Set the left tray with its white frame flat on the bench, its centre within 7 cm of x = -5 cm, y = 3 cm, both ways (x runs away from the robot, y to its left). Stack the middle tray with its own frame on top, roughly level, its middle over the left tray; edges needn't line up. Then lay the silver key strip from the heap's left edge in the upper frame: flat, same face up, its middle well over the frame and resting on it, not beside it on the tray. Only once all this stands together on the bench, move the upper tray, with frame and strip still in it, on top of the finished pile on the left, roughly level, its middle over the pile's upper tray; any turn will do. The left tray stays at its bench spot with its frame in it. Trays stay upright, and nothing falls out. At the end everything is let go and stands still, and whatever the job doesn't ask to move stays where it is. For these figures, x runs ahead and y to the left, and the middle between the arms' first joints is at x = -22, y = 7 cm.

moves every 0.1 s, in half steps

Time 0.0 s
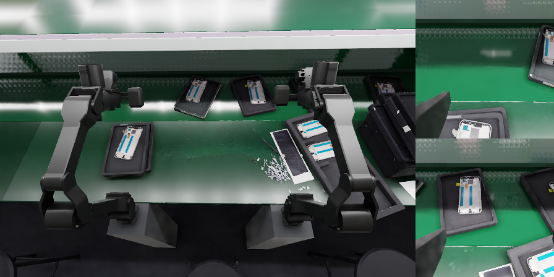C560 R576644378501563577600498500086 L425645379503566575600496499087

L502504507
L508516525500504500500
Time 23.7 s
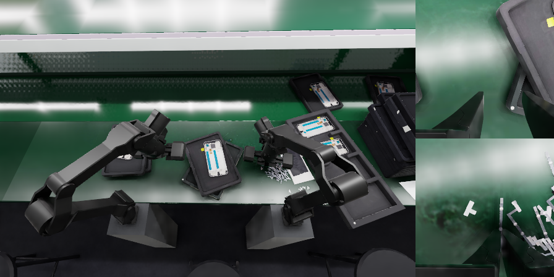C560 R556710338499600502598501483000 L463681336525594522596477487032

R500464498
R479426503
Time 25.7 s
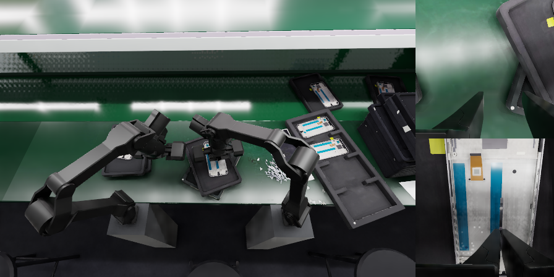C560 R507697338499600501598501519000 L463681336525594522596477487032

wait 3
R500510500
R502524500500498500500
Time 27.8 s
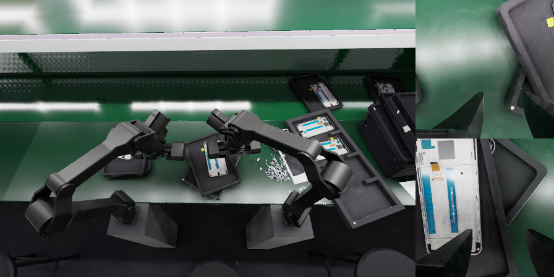C560 R523684338497599517599500515044 L463681336525594522596477487032

R597436499522506501500
R599436499522506503500
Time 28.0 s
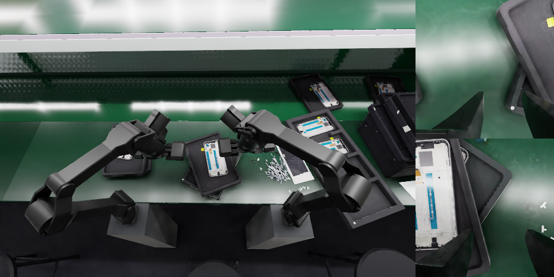C560 R533677338497597524599500513042 L463681336525594522596477487032

R598436501522506503500
R560462500512504501500
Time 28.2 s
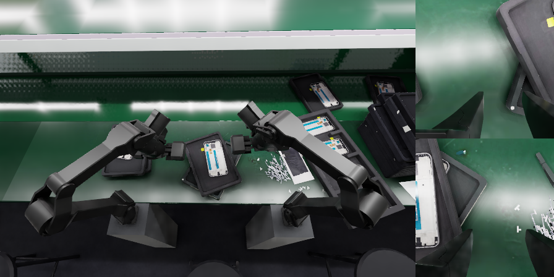C560 R542671338496595531599500511042 L463681336525594522596477487032

R519488498
hold
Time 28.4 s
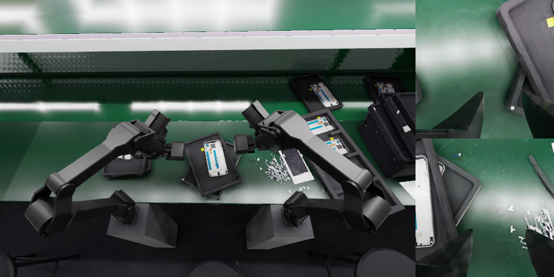C560 R543671338496595532599500511042 L463681336525594522596477487032

hold
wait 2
L502500500498500500500
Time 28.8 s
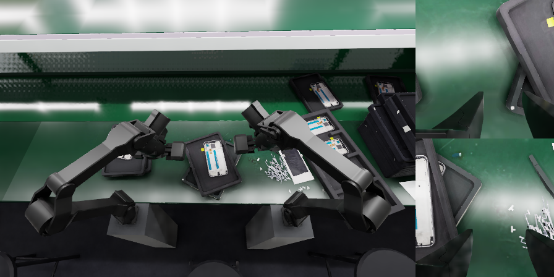C560 R543671338496595532599500511042 L463681336525594522596477487032

L510506500493492502500
L525512500489484503500
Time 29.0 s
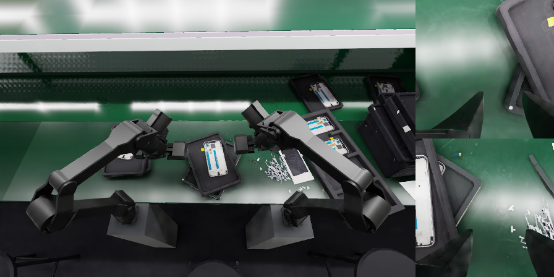C560 R543671338497595532599500511042 L465682336524595520597478490032

L537520501485478504500
L543526500482472508500
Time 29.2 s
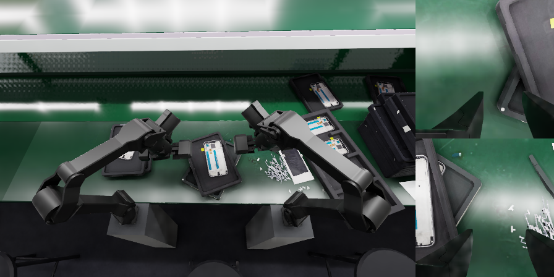C560 R543671338497595532599500511042 L468684336520597516598480500032

L550530498481468510500
L551536492483466512500
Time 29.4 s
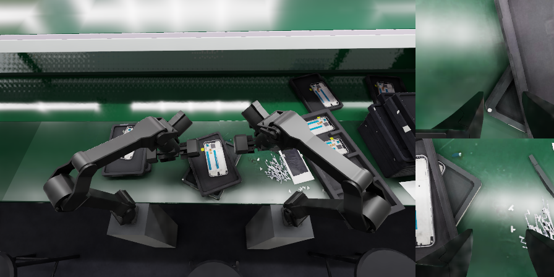C560 R543671338497595532599500511042 L473688335514598512598485512032

L550538490486466515500
L548538489490470514500
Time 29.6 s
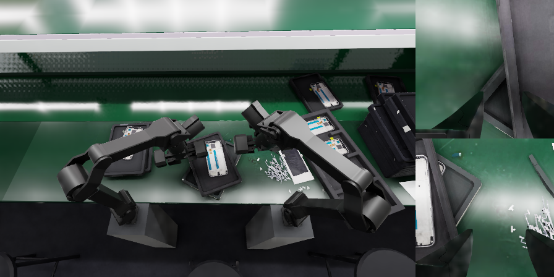C560 R543671338497595532599500511042 L478692334507599509597491524032

L542536490493474513500
L531528489495480511500
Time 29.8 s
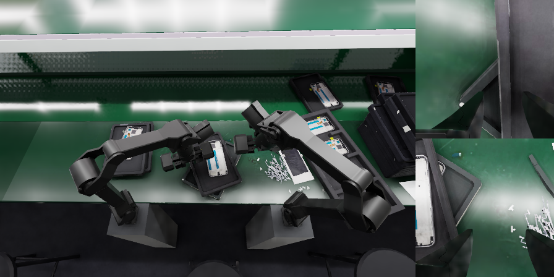C560 R543671338497595532599500511042 L482695333502600507595496532032

L520516495499488506500
L509506498
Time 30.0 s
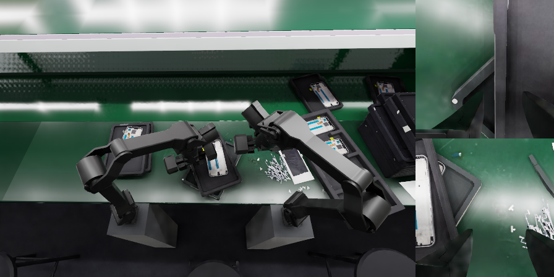C560 R543671338497595532599500511042 L483697332500600507594498535032

L502502500
hold
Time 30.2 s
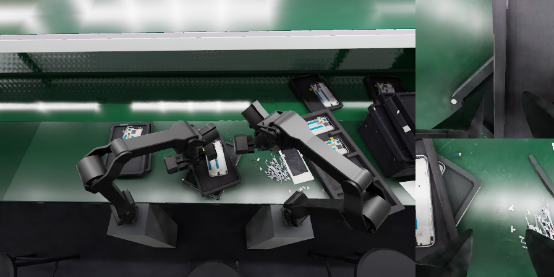C560 R543671338497595532599500511042 L483697332500600507594498535032

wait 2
L500512500498498500494
L500524500500498500494
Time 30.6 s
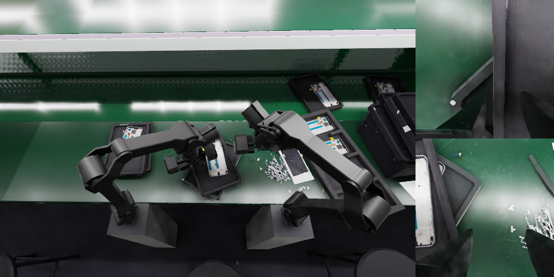C560 R543671338497595532599500511042 L483698333500600507593498536026

L497532497
L499532498
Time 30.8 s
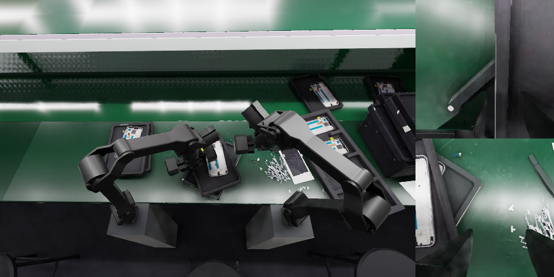C560 R543671338497595532599500511042 L483701332500600507593498536026

L499528498
L498516500498500500476
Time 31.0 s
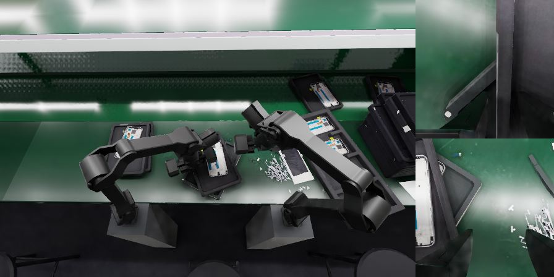C560 R543671338497595532599500511042 L483704332500600507593498536018

L498504500498500500476
L500500500500500502490
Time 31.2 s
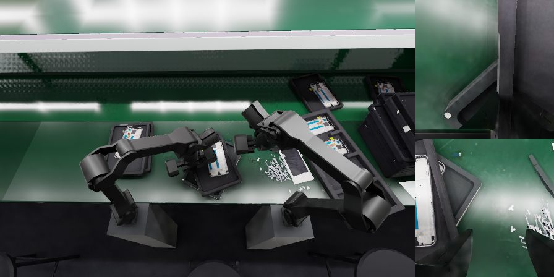C560 R543671338497595532599500511042 L483704332500600506593498536008

L500500500500500502493
L498502500500500500493
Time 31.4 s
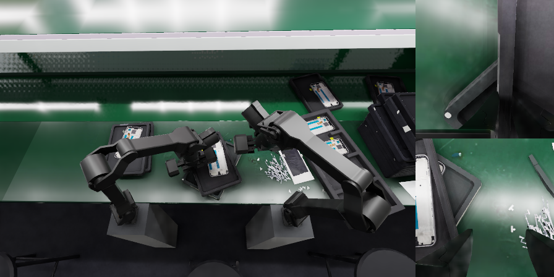C560 R543671338497595532599500511042 L483704332499600506593498536008

L500500500500500500493
L500476498
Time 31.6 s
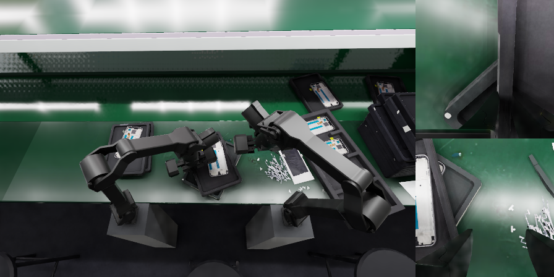C560 R543671338497595532599500511042 L483703332499600506593498536008

L500452498
L470426505
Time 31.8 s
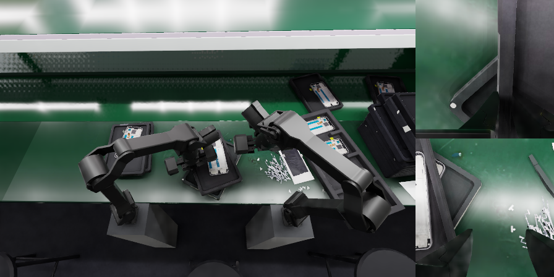C560 R543671338497595532599500511042 L482698332499600506593499536008

L444412511
L457442508
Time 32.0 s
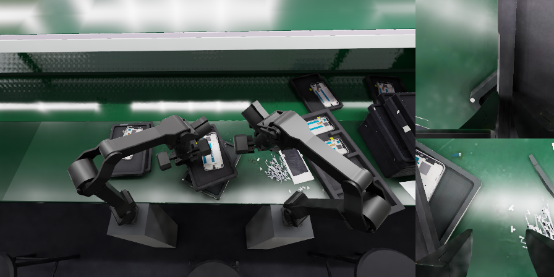C560 R543671338497595532599500511042 L477690333499600506593499536008

L487480503
hold
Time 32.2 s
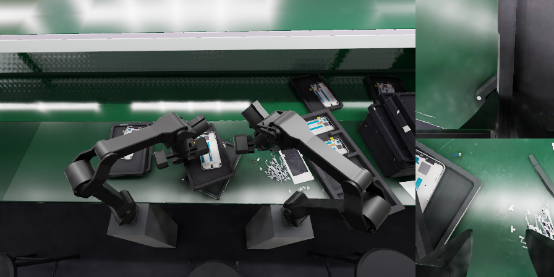C560 R543671338497595532599500511042 L476689333499600506593499536008

hold
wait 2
L497498503
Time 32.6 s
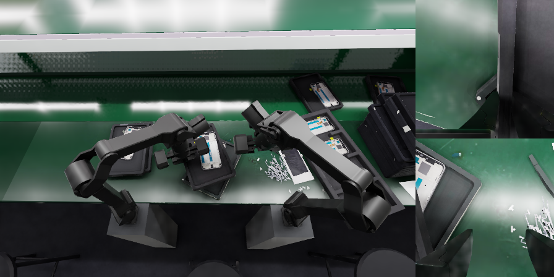C560 R543671338497595532599500511042 L476689333499600506593499536008

L486500513
L472500528
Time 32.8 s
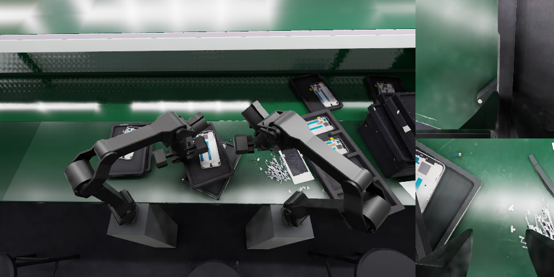C560 R543671338497595532599500511042 L474689335499600506593499537008

L457502541
L443502550
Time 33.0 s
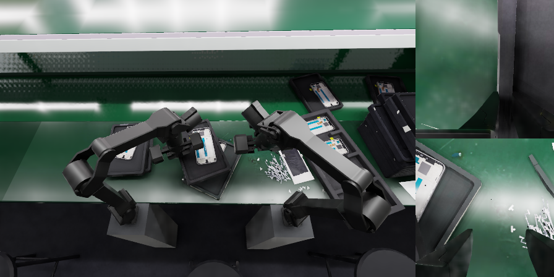C560 R543671338497595532599500511042 L470689340499600506593499537008

L429504557500498500493
L414504557
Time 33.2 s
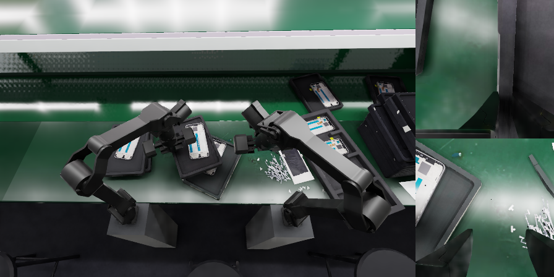C560 R543671338497595532599500511042 L462689346499600506593499537008

L402504554
L389504549498498500493
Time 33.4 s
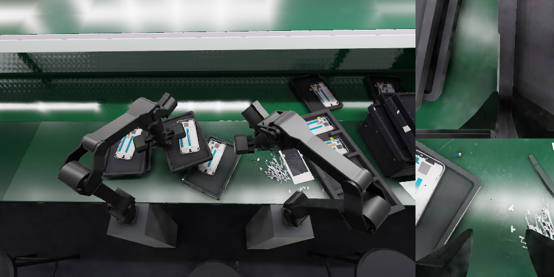C560 R543671338497595532599500511042 L452689351500600506593498538008

L381504541
L375506531
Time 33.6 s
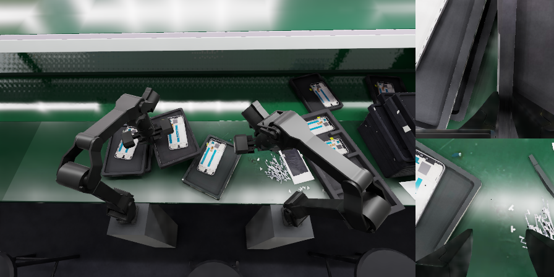C560 R543671338497595532599500511042 L440690355500600505592498539008

L372506518501500502493
L373504506
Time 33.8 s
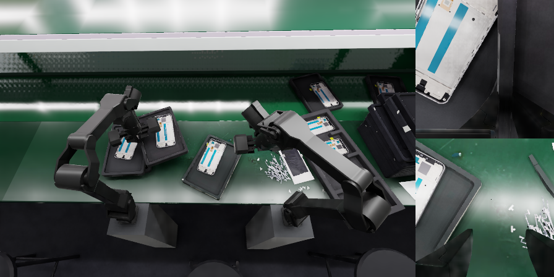C560 R543671338497595532599500511042 L427690357500600505592498539008

L378504495
L384506486500498500493
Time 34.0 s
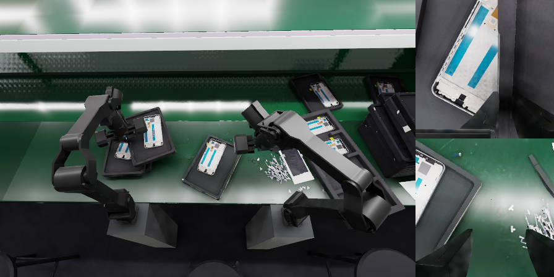C560 R543671338497595532599500511042 L415691356500600506592498539008

L394506478
L408504473501498502493
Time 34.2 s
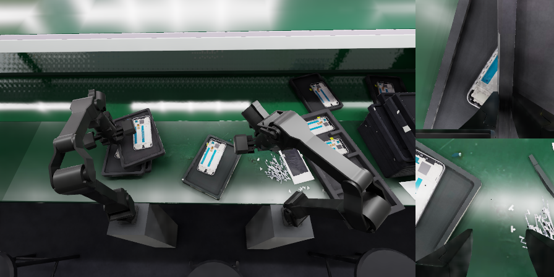C560 R543671338497595532599500511042 L404691354500600506592497540008

L423502471
L439502473
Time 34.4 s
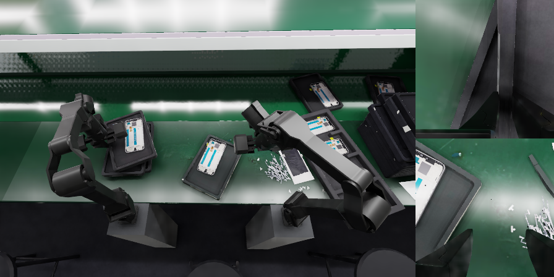C560 R543671338497595532599500511042 L397692351500600507591498541008

L454502478
L477502486
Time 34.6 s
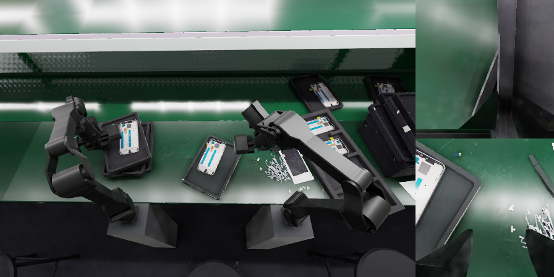C560 R543671338497595532599500511042 L393692349500600507592498540008

L493500494
L499500498
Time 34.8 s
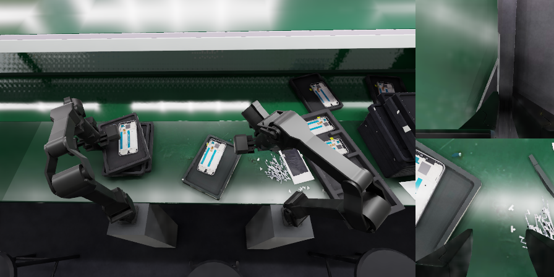C560 R543671338497595532599500511042 L392692349500600507592498540008

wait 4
L501512502
L500524502
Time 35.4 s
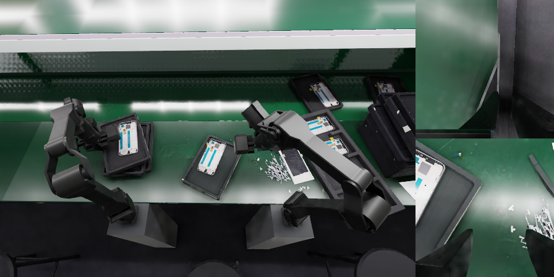C560 R543671338497595532599500511042 L392693349500600507592497540008

L500530500
L500530500
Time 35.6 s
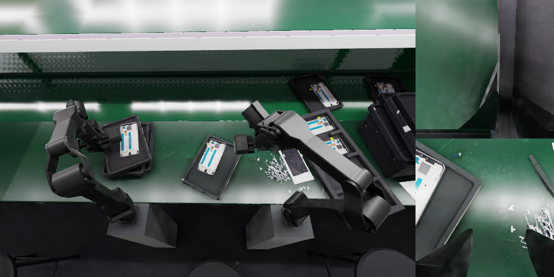C560 R543671338497595532599500511042 L392696349500600507592497540008

L500522500
L500510500500500500515
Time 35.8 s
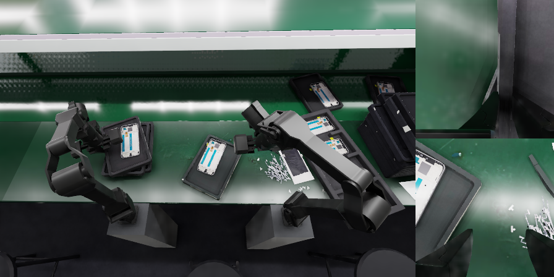C560 R543671338497595532599500511042 L392698349500600507592497540009

L500502500500500500515
L500500498500500500514
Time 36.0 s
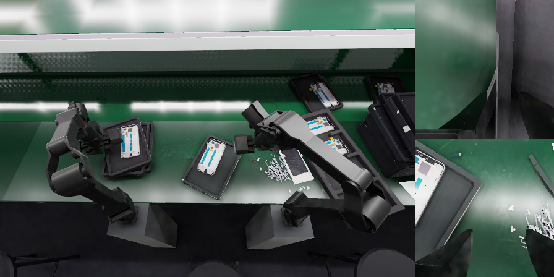C560 R543671338497595532599500511042 L392698349500600507592497540024

hold
hold
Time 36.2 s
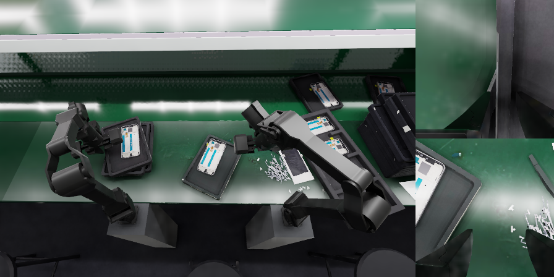C560 R543671338497595532599500511042 L392698349500600507592497540021

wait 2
L500482500
L500464500
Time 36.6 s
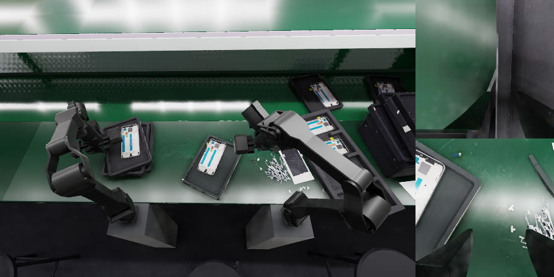C560 R543671338497595532599500511042 L392696349500600507592497540021

L505430503507500504500
L513408507515500508500
